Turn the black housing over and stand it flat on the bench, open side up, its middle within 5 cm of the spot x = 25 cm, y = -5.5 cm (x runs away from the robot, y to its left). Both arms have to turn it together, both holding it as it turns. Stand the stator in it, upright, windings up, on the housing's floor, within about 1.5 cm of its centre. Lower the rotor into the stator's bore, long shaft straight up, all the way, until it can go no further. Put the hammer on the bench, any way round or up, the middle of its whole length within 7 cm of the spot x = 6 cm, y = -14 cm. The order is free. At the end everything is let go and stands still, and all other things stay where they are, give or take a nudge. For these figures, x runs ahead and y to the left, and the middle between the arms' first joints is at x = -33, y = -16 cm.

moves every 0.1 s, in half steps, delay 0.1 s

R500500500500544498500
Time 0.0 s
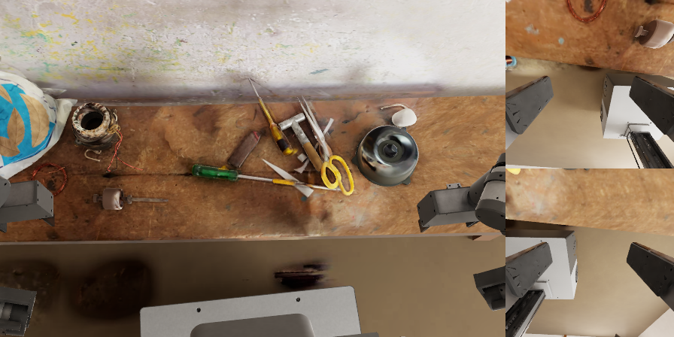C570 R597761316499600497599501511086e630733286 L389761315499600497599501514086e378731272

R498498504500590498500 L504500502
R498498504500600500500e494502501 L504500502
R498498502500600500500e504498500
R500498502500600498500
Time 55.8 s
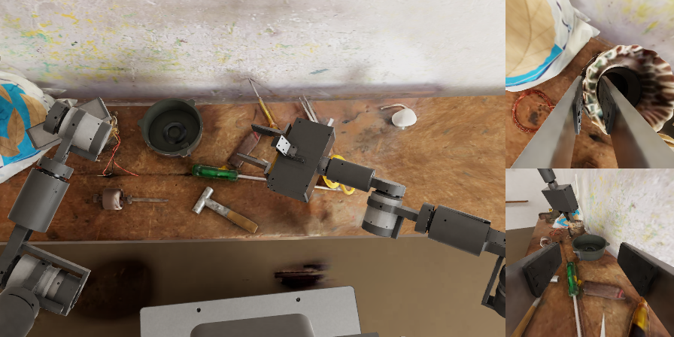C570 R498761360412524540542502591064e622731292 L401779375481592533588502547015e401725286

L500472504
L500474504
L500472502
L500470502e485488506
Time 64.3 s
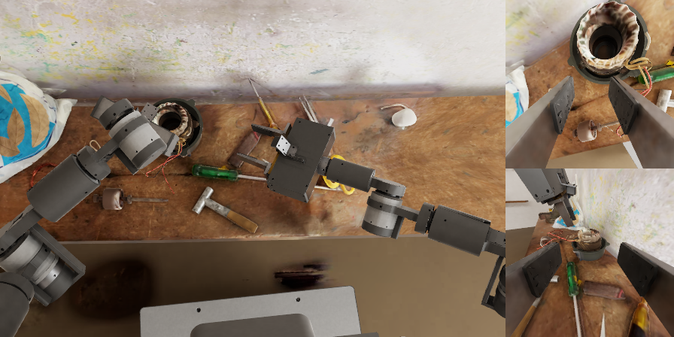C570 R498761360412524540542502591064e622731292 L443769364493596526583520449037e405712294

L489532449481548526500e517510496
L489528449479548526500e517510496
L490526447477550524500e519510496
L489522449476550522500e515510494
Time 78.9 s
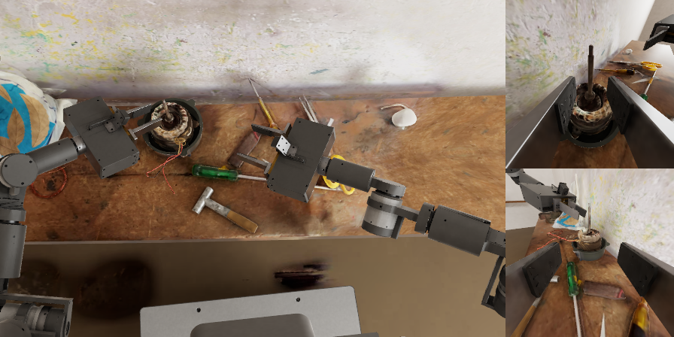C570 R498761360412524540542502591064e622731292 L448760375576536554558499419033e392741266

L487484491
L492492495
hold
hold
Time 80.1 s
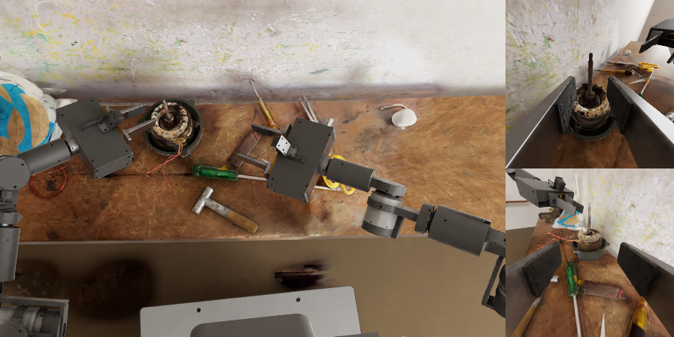C570 R498761360412524540542502591064e622731292 L446758374576536554558499419033e390741265

hold
hold
hold
hold
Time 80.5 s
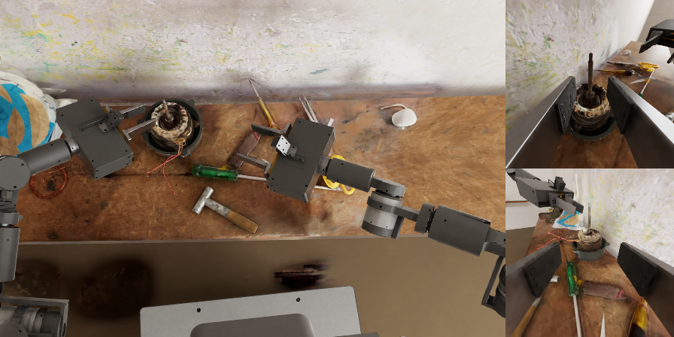C570 R498761360412524540542502591064e622731292 L446758374576536554558499419033e390741265

done
